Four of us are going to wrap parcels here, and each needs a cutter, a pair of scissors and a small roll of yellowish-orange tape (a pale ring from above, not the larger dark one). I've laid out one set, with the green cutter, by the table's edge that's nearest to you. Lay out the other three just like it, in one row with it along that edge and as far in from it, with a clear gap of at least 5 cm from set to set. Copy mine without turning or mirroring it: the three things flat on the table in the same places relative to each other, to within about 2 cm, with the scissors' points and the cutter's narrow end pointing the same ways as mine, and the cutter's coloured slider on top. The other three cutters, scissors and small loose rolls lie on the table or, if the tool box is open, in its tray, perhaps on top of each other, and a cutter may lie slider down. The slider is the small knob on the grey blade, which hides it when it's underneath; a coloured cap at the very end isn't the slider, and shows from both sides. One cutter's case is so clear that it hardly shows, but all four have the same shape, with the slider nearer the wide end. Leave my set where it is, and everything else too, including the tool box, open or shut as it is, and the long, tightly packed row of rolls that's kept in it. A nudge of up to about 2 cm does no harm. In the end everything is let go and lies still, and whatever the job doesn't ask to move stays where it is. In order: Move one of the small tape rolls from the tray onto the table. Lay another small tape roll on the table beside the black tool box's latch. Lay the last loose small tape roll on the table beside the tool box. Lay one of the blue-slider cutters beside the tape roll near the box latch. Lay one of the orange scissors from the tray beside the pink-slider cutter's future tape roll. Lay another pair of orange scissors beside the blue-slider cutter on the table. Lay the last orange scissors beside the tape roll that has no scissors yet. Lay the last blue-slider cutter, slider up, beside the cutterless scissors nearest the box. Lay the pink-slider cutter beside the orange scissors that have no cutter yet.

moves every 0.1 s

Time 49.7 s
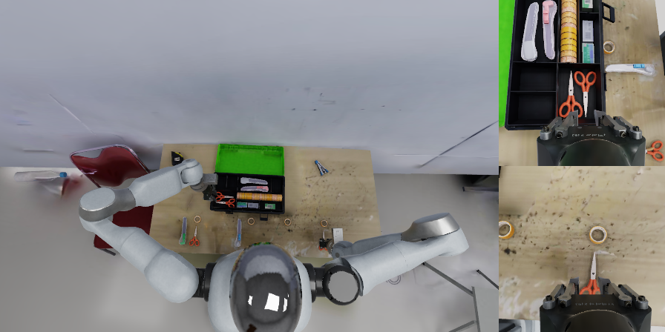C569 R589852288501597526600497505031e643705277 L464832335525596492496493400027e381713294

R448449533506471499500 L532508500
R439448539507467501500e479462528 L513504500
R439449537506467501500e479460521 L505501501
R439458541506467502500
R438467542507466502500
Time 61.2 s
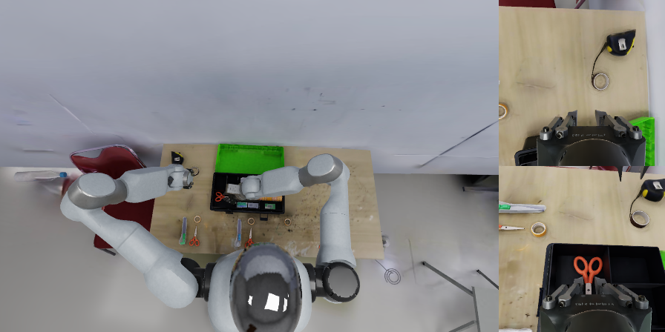C569 R467847337451587511507491599018e571720331 L430827357503596526510474596030e389681297

R500502500500500500483
R500501499500500500483
R501495499500500499483
R501488499
R499473500e511486501
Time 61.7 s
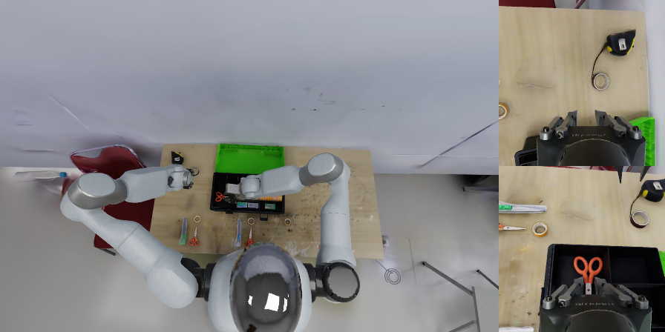C569 R468844337452587511506491599018e571718331 L430827357503596526510474596030e389681297

R499463501e514480500
R498467501
R498476500
R500489499
R500495499
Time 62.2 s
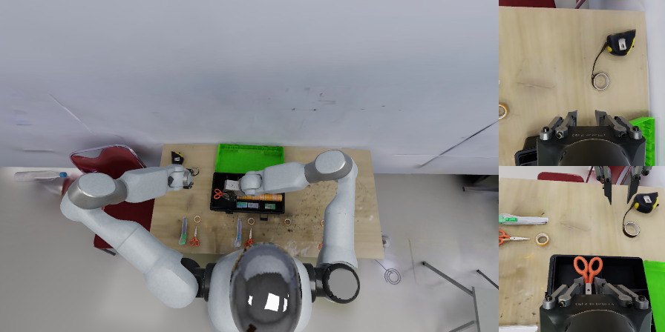C569 R467833337452587511506491599018e575712331 L430827357503596526510474596030e389681297

hold
hold
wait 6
R507500492500496500490
R514500484499492500490
R532502465499484500490
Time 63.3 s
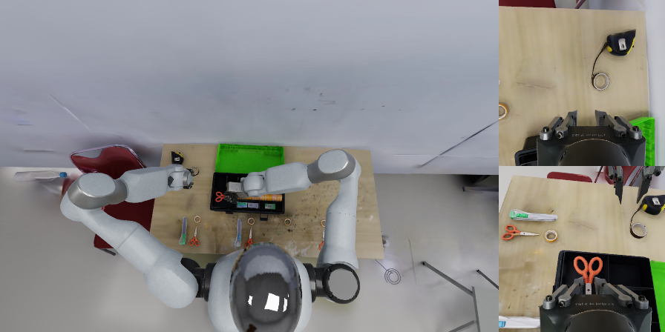C569 R471833332451587506497491600018e578710330 L430827357503596526510474596030e389681297

R546502451499477500490
R556503442498474499490
R557501443498473498490e530486492
R558501447498473498490e529489491
R555500451497473499490
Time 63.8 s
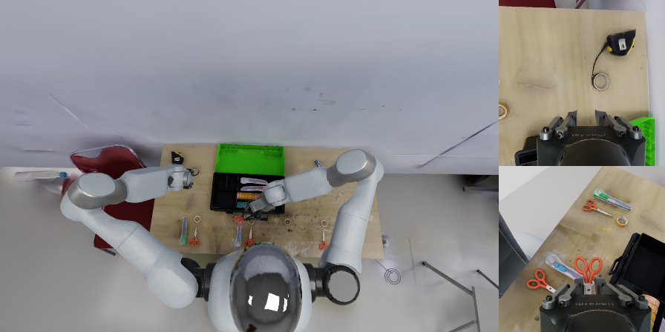C569 R497833305454587481451493587018e591701327 L430827357503596526510474596030e389681297

R556501459498473498490
R556501465499473498490e514487493
R556503472499473498490e514492494
R555504476498473498490
R555517483499473498490
